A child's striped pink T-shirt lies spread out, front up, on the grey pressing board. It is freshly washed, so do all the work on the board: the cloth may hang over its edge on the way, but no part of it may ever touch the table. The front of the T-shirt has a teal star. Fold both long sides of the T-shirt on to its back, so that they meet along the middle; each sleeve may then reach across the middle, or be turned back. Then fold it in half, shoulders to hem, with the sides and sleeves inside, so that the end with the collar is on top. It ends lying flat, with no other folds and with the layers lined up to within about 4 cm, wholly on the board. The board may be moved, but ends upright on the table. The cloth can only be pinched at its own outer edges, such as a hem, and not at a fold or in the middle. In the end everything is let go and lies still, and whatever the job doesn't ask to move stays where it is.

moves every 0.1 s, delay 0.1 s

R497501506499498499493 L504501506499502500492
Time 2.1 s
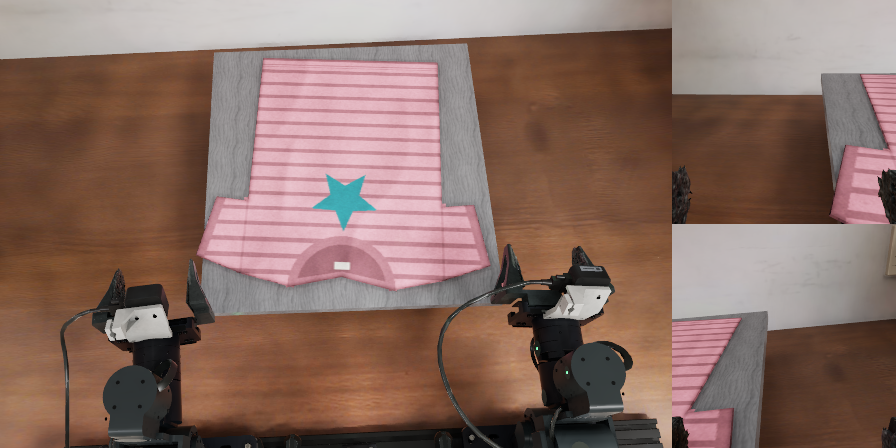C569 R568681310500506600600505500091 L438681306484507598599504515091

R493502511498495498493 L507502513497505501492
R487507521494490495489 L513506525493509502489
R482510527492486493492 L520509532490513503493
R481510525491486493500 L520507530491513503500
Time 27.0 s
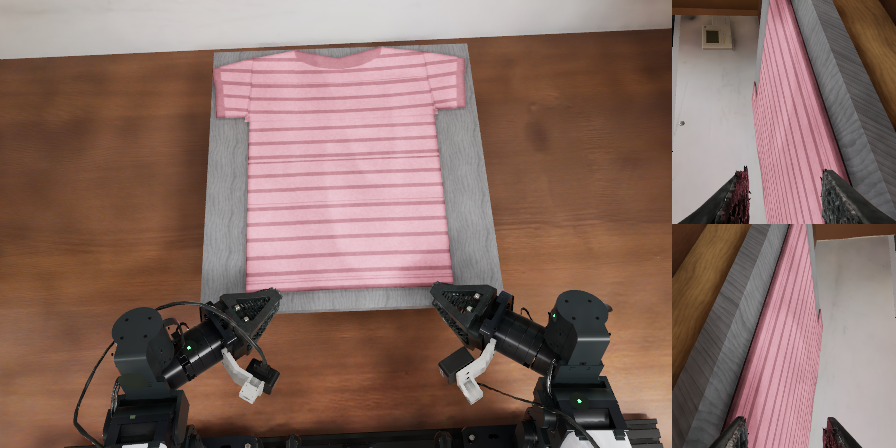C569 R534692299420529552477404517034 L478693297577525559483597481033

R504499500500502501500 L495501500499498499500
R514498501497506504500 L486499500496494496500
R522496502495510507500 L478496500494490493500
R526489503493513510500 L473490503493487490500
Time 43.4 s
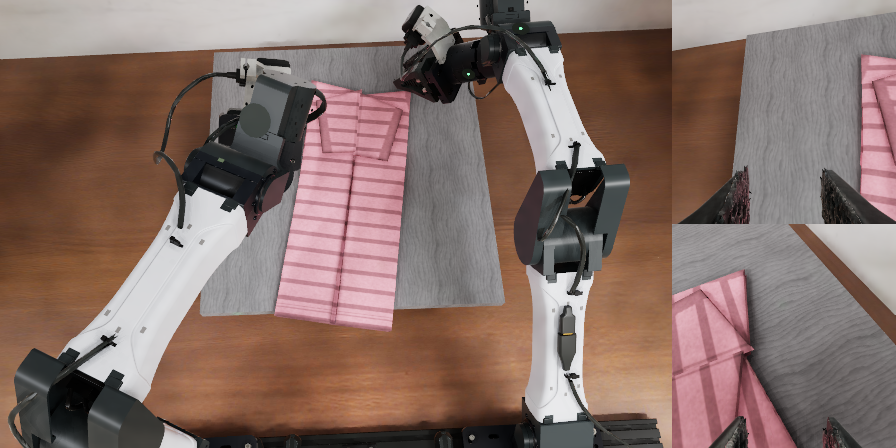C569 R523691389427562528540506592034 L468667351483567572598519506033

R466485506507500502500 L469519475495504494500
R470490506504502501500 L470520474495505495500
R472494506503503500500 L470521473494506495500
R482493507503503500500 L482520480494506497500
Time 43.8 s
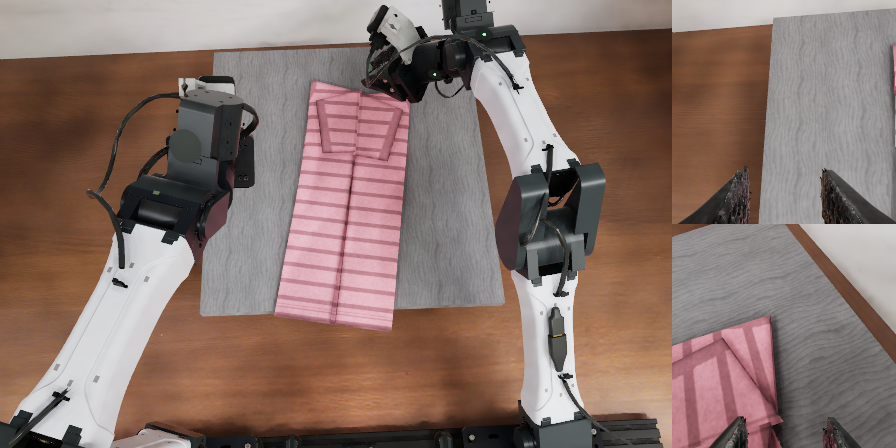C569 R510691389425560527537504593034 L455667344486568572599512508033

R482493508504503500500 L483521480494506497500
R481491510505503500500 L480523478494507496500
R477491510505503501500 L472523474494506496500
R481489510505503501500 L483519481495506497500
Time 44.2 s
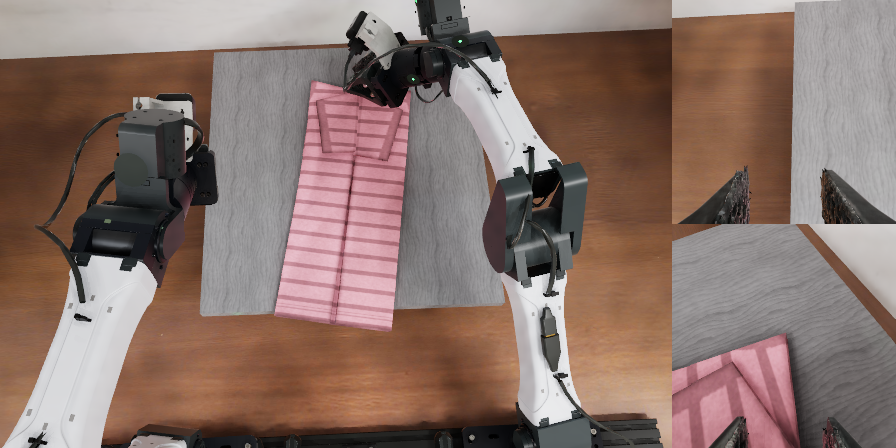C569 R504694388426561526537505593034 L446668340489569572599508508033

R487483511506503501500 L489519483495507496500
R493478514508503501500 L489522483494507496500
R495475515509503502500 L487523482494506496500
R495477514509503502500 L491521484495506497500
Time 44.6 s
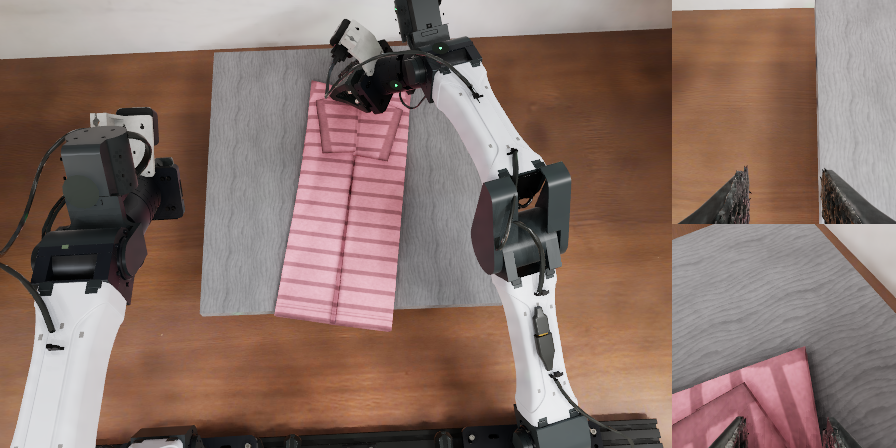C569 R499696387426562526538507592034 L437667335491568573600505508033

R494478512508502502500 L496522486494506497500
R495480510507502501500 L499522488494506497500
R497480511507502501500 L500522489494506497500
R499480511507502501500 L500522489494505497500
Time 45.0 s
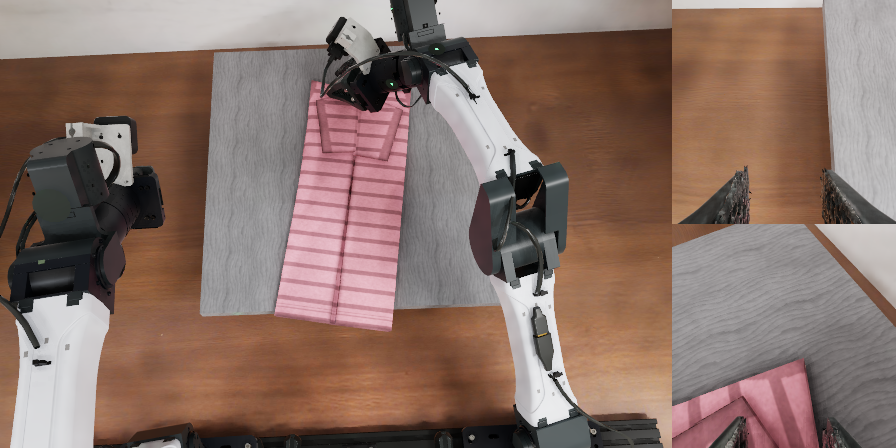C569 R498696388426562527538506592034 L433667333493567573600502507033

R500480512507502501500 L500522489493505497500
R499479512507502502500 L501522488493505497500
R499479512507502502500 L501522489494505497500
R500481509506501501500 L502520490494504498500
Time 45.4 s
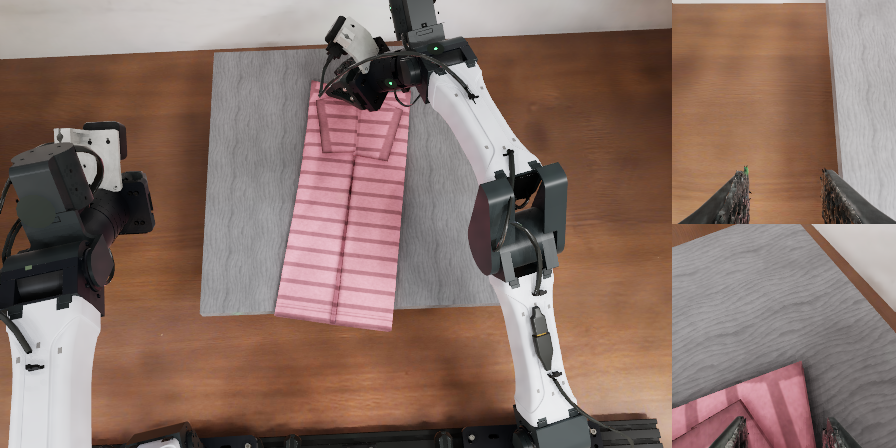C569 R497695389426561528539504592034 L430668332495568573600501506033

R500486506504501501500 L505521492494504498500
R501493503 L506521493494504498500
R501498501 L506521493494504498500
L506521493494503498500
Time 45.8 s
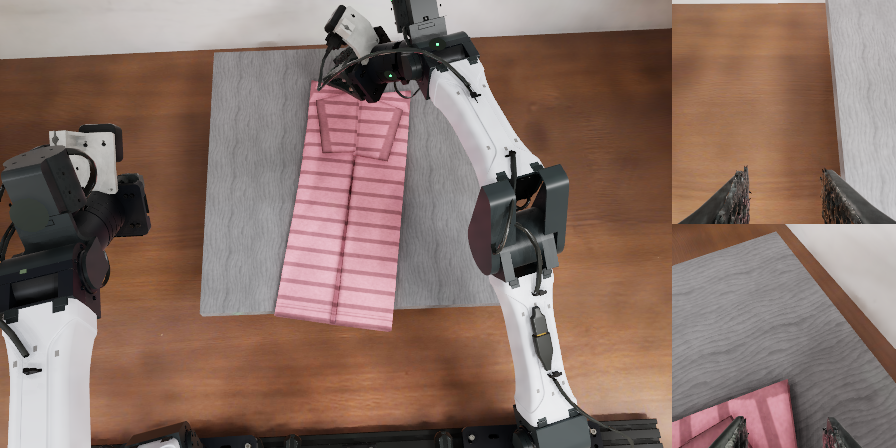C569 R497691391426559531539501592034 L429668331496568573600501505033

L506521493494503498500
L505516495495502499500
L504510498497502499500
L502506499
